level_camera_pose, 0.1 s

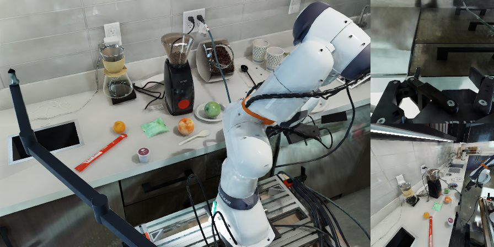R 377 972 1093, -15 92 35, -92 0 -39, 88. Camera 966, 0 64 77, 100 0 0
R594743523485592535408500461088

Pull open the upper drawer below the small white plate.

R592755528484592537408500461088
